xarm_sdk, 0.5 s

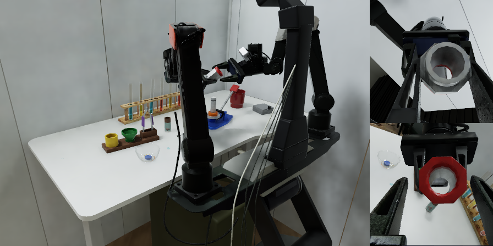R 271 -7 261, 25 97 -4, 85 -20 48, 63. L 287 13 248, -14 -98 -15, 85 -20 49, 42. Camera -496 756 501, 73 -57 -39, -61 -79 0
right.set_servo_cartesian([271.3, -7.4, 261.2, 95.3, -60.9, 160.7])
right.set_gripper_position(566)
left.set_servo_cartesian([286.5, 13.3, 248.4, 107.1, 59.5, 6.6])
left.set_gripper_position(376)

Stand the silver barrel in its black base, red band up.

right.set_servo_cartesian([272.5, -2.9, 260.4, 95.1, -60.9, 160.9])
right.set_gripper_position(264)
left.set_servo_cartesian([286.6, 13.3, 248.5, 107.1, 59.6, 6.6])
left.set_gripper_position(269)
